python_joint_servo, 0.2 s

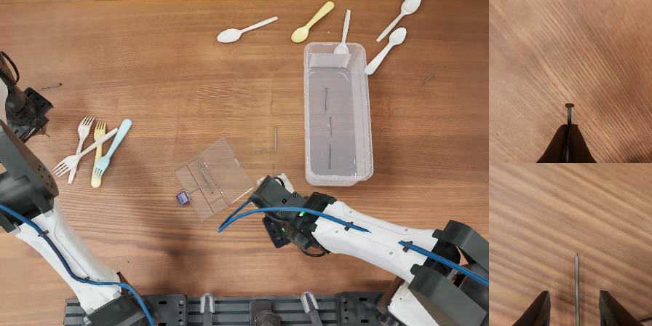R joints 52 91 40 -29 5 24, 179 -51 23, 17 9 -98, 44 -90 -1, 32. L joints 28 133 106 -60 -4 -23, 392 486 45, 1 9 -100, 80 -60 -5, 1. Camera 33 31 901, 30 0 -95, -2 -100 -1
right.servo_j([0.909, 1.583, 0.697, -0.505, 0.083, 0.427])
right.gripper.move(0.032)
left.servo_j([0.491, 2.318, 1.855, -1.052, -0.074, -0.401])
left.gripper.move(0.001)

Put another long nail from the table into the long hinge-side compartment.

right.servo_j([0.901, 1.624, 0.687, -0.482, 0.070, 0.404])
left.servo_j([0.351, 2.040, 1.570, -0.967, -0.077, -0.443])
left.gripper.move(0.000)
